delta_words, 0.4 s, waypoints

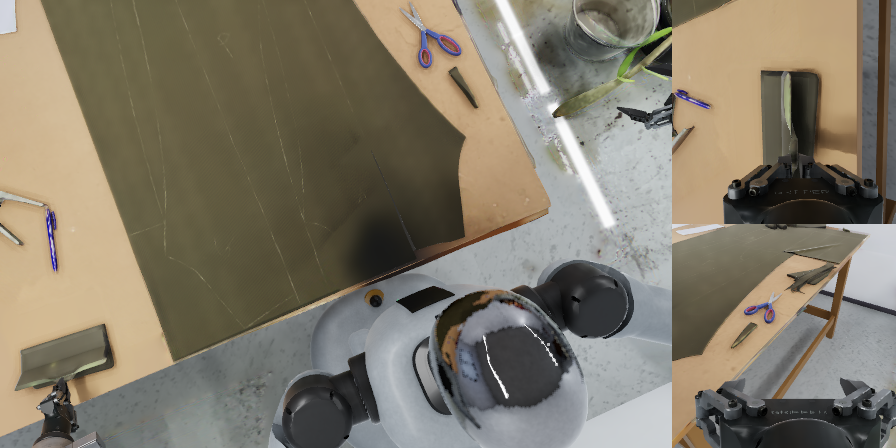R 587 1086 452, -65 58 49, 59 -1 81, 102. L -560 1215 -133, -31 78 54, 25 62 -75, 9. Camera 1267, 0 99 16, 100 0 0

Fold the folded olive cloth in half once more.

L right 1 down 9 near 5 tipaway 2 tipleft 1 close 9
